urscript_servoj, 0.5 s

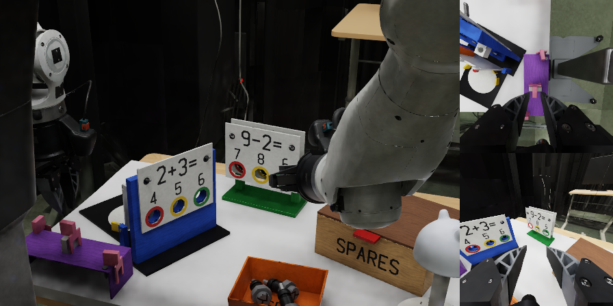R joints -52 -11 -6 -93 67 -32 5, 391 -291 183, 75 51 -41, 55 -83 -2, 35. L joints 3 -60 43 -116 -73 47 10, 245 65 143, 2 -11 -99, -100 -1 -1, 20. Camera -434 -465 611, 86 30 -42, 33 -94 0
servoj([-0.8989, -0.1934, -0.1054, -1.6219, 1.1634, -0.5654, 0.0858]) # right
rq_move(142) # right
servoj([0.0454, -1.0389, 0.7586, -2.0314, -1.2685, 0.8140, 0.1688]) # left
rq_move(191) # left

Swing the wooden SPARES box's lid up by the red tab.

servoj([-0.9781, -0.1891, -0.1272, -1.7105, 1.3547, -0.6199, -0.1704]) # right
rq_move(140) # right
servoj([-0.0101, -1.0854, 0.8189, -2.0331, -1.3289, 0.7582, 0.1938]) # left
rq_move(190) # left
